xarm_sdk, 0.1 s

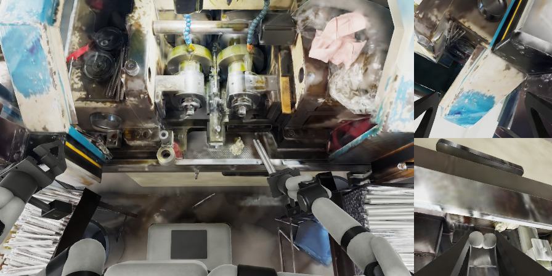R 303 -326 119, 43 15 -89, -32 95 0, 24. L 276 255 472, 77 1 -63, -35 84 -41, 89. Camera 104 -97 1080, 33 0 -94, 0 -100 0
right.set_servo_cartesian([302.6, -325.8, 119.4, 179.8, 26.9, -161.6])
right.set_gripper_position(222)
left.set_servo_cartesian([276.4, 255.0, 471.6, -147.2, 41.2, -134.7])
left.set_gripper_position(844)

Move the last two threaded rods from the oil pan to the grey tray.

right.set_servo_cartesian([281.4, -303.2, 128.2, 179.4, 28.9, -158.8])
right.set_gripper_position(0)
